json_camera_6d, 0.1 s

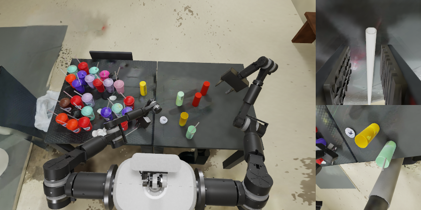R 411 -105 1218, -49 43 76, 79 58 17, 80. L -159 169 1506, -40 68 62, 59 71 -39, 22. Camera 1413, 1 -50 -87
{"right": {"position": [0.411, -0.105, 1.218], "rotation": [0.366, -0.687, 0.628, 0.794, 0.582, 0.175], "gripper": 0.080}, "left": {"position": [-0.159, 0.169, 1.506], "rotation": [0.705, -0.208, 0.677, 0.587, 0.707, -0.394], "gripper": 0.022}}

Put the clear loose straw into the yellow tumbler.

{"right": {"position": [0.411, -0.105, 1.218], "rotation": [0.366, -0.687, 0.627, 0.794, 0.582, 0.175], "gripper": 0.080}, "left": {"position": [-0.158, 0.172, 1.508], "rotation": [0.705, -0.205, 0.679, 0.589, 0.701, -0.401], "gripper": 0.022}}
